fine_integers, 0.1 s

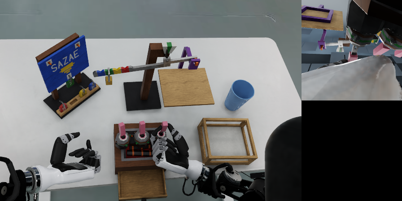R 358 45 131, 93 22 31, -17 97 -18, 13, tips -45 126 182, -48 163 201, -49 123 148, -68 130 137, -88 137 128. L 309 263 161, 95 -18 -23, -30 -66 -69, 27, tips 36 111 189, 39 175 200, 43 125 148, 65 130 140, 85 134 133. Camera 21 201 850, 50 -15 -86, -7 -99 13
35797,4516,13090,-2614,12313,391,1287,-4453,12583,18198,-4806,16271,20131,-4918,12336,14844,-6816,12978,13747,-8754,13676,12805,30865,26325,16135,-19583,10411,-16709,2715,3620,11122,18916,3900,17543,20044,4334,12509,14780,6453,13002,14028,8546,13416,13295

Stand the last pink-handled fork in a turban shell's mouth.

35791,4587,12493,-2701,12254,410,0,-4454,12560,18210,-4806,16277,20132,-4918,12336,14844,-6816,12977,13747,-8754,13676,12805,30866,26329,16135,-19585,10412,-16708,2641,3620,11114,18916,3896,17618,20047,4330,12509,14772,6452,13002,14028,8546,13416,13294
